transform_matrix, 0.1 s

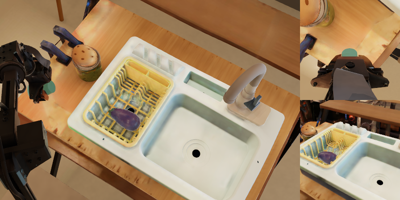R 262 232 25, 6 -9 -99, -85 -52 -1, 35. Camera 52 -165 790, 36 20 -91, 48 -87 0
matrix: 0.519 -0.852 0.063 0.262 -0.848 -0.523 -0.088 0.232 0.108 -0.008 -0.994 0.025; gripper: 0.035

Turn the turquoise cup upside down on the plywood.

matrix: 0.513 -0.847 0.139 0.258 -0.814 -0.532 -0.233 0.234 0.271 0.006 -0.963 0.021; gripper: 0.020
